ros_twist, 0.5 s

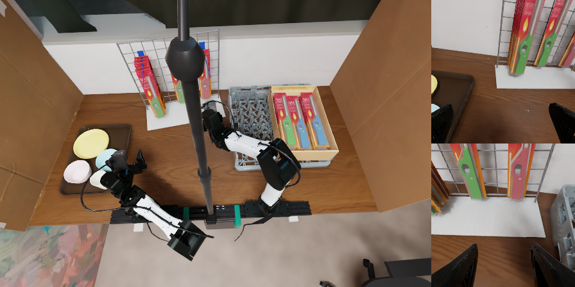R 409 1 204, 88 20 -43, 21 -98 -1, 49. L 223 337 200, 99 6 -13, 7 -99 12, 91. Camera -186 -19 976, 49 -1 -87, -4 -100 -1

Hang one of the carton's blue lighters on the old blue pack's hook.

right_twist: {linear: {x: -0.013, y: -0.107, z: 0.003}, angular: {x: -0.04, y: 0.14, z: -0.05}}
right_gripper: {position: 0.050}
left_twist: {linear: {x: 0.000, y: 0.000, z: 0.000}, angular: {x: 0.00, y: 0.00, z: 0.00}}
left_gripper: {position: 0.091}
